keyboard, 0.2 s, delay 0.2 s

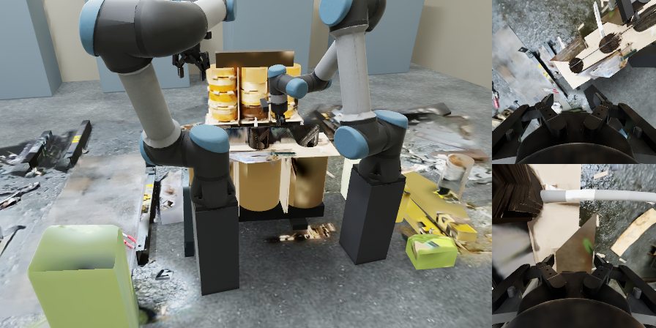R 162 634 1475, 12 99 11, -12 -9 99, 85. L -199 337 1283, -1 100 2, 90 1 -43, 85. Camera 653, 0 48 88, 100 0 0

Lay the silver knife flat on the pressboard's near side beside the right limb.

R> a1 r41 s8 k2 j2 x40
